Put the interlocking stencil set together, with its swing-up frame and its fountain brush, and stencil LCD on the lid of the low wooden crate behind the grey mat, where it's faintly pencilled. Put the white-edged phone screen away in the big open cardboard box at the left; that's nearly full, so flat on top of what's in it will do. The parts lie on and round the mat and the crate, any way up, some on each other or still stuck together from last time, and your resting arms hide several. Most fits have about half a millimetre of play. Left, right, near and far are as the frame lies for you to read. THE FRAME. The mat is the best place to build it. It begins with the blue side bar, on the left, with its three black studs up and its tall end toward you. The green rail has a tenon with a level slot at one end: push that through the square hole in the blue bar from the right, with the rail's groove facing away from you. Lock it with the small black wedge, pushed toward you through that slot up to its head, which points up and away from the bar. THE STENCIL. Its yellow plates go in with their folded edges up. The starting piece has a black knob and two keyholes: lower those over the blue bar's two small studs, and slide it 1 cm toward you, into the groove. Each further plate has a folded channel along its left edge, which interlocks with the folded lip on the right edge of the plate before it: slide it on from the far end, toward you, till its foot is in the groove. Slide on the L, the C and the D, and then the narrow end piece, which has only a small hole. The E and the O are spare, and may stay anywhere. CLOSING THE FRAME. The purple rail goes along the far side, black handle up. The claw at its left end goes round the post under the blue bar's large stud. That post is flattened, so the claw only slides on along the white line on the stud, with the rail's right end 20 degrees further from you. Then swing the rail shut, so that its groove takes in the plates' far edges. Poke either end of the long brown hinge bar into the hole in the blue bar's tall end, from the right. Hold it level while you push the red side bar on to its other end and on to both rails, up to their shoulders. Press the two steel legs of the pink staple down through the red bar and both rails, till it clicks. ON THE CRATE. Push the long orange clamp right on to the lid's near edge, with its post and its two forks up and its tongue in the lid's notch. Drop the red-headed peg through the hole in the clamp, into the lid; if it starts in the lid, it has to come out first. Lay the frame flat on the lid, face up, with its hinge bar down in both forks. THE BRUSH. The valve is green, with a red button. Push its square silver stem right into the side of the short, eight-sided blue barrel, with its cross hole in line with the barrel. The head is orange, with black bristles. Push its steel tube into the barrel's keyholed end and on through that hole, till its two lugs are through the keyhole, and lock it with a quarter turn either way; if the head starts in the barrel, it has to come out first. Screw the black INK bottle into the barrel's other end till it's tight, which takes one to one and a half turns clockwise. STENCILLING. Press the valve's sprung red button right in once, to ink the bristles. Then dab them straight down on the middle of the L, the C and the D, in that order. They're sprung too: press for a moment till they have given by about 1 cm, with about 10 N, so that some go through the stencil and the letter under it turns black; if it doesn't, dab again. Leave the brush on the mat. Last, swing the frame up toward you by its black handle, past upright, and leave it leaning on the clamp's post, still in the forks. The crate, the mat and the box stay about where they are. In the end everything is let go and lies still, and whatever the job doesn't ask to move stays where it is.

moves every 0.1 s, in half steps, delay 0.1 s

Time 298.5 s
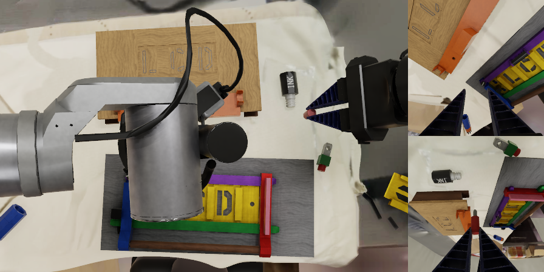C584 R543650273454589498505500400014e601588215 L479655260491599511566515426038e428564241

L476502461509468488500
L476502461509468488500
L476506461509468488500
L474510461507468486500
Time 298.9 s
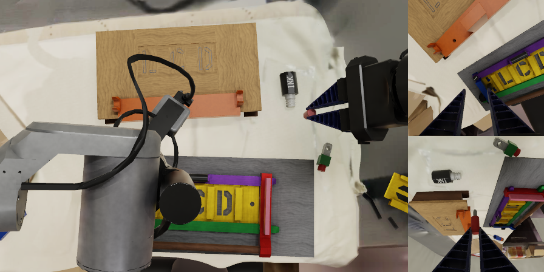C584 R543650273454589498505500400014e601588215 L474655252496599516584513447038e418563239

L474526459505468486500
L472538459507466486500
L474552459505468488500
L476558463502474490500
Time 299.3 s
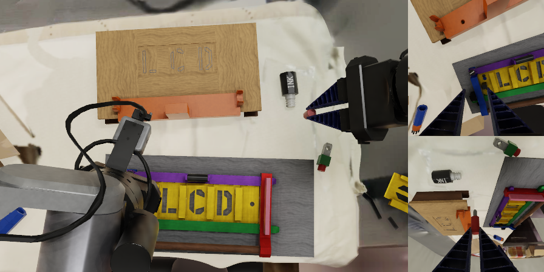C584 R543650273454589498505500400014e601588215 L469661245501598522595506471038e409567234

L481548471500480492500
L485540475500484492500
L489534483502488494500
L489532483500490496500
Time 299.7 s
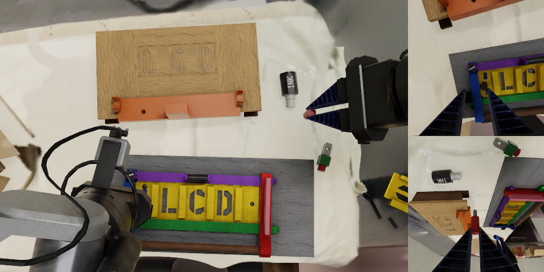C584 R543650273454589498505500400014e601588215 L465670241504597524599500485038e404574231

L493526488500492496500
L492520492500492498500
L494516494500494498500
L496514496500494498500
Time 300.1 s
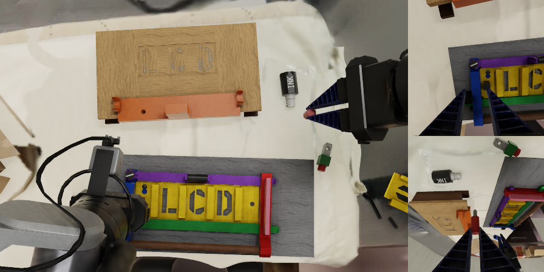C584 R543650273454589498505500400014e601588215 L464675238505597525599497490038e402578229

L494516494500494498500
L494514496
L494514494500496498500
L496508498
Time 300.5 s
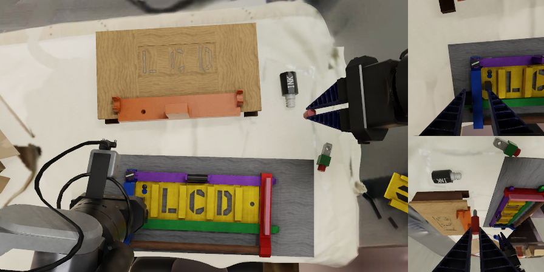C584 R543650273454589498505500400014e601588215 L464678237506596526600496493038e401580227

L496504498
hold
hold
R482498505e494502508
R435496519498502504490e471504529
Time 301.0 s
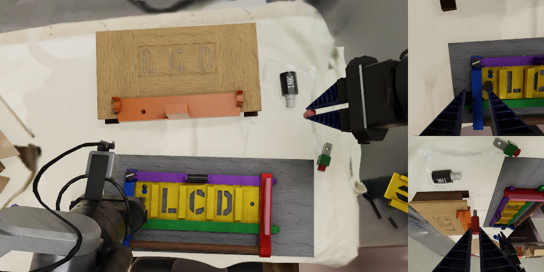C584 R542650273454589498504500400014e600588216 L463678237506597525600496494038e401581227

R374488534498502508490e441502557
R328480540498502508490e414496576
R296470532498500506490e392484585
R291466516500496500490e378468580
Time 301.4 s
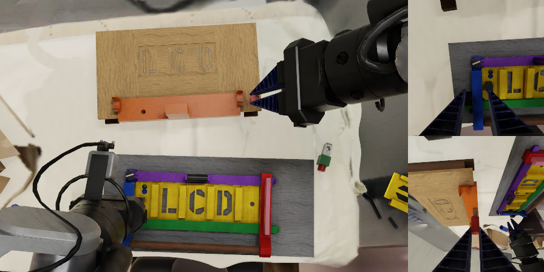C584 R508646280449586496502497400013e584586229 L463678237506597526600496494038e401581227

R304468501502494494490e373458568
R332472492504496492490e381454550
R376478490506498492490e408458530
R430488495506498492490e443472515
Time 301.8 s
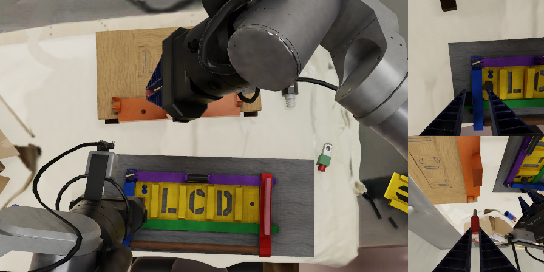C584 R475641279452588496504498400013e564581239 L463678237506597526600496494038e401581227

R476496499e478488505
hold
R504500504
R502498504
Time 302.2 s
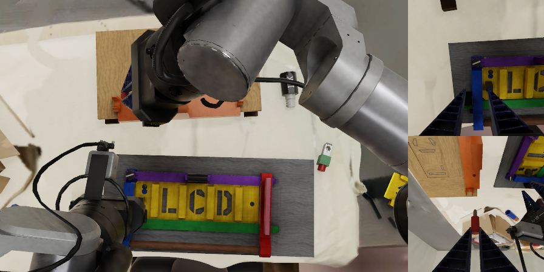C584 R469640278454589497505500400014e558578241 L463678237506597526600496494038e401581227

R502498504
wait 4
R502530500
R502560500
R502570496
